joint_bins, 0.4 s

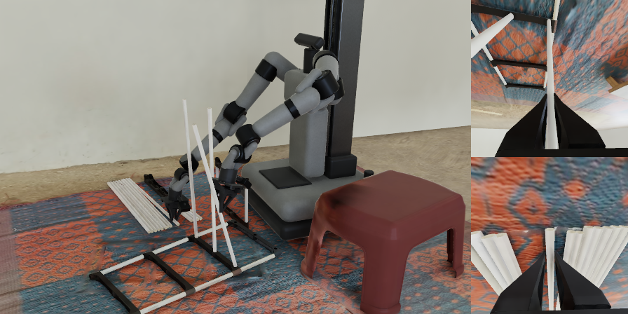R joints -33 2 -37 -32 -53 3 -50, 526 -132 13, 11 2 -99, 97 20 11, 16. L joints -77 56 -90 -79 -44 -25 -38, 473 339 266, 30 16 -94, -46 89 0, 11. Camera 915 1701 966, -32 -88 -34, -94 34 0

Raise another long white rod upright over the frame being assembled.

128 128 131 128 125 127 127 49 130 126 129 130 126 128 130 0
